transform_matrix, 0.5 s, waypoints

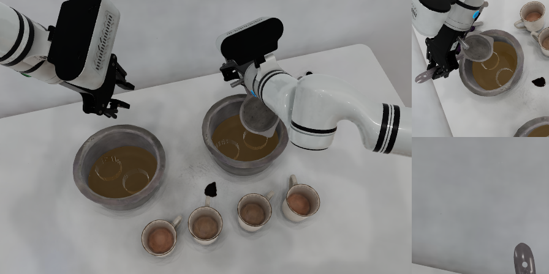R 576 -128 206, 81 3 -59, 16 -97 18, 19. L 468 96 321, 16 -42 -89, -82 44 -36, 24. Camera 118 62 801, 45 -13 -88, -27 -96 0
right matrix: 0.566 0.165 0.808 0.576 0.243 -0.970 0.028 -0.128 0.788 0.180 -0.588 0.206; gripper: 0.019
left matrix: -0.544 -0.823 0.164 0.468 -0.792 0.439 -0.425 0.096 0.277 -0.361 -0.890 0.321; gripper: 0.024

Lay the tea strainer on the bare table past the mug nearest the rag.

right matrix: 0.816 -0.087 0.572 0.456 -0.098 -0.995 -0.012 -0.257 0.570 -0.047 -0.820 0.185; gripper: 0.000
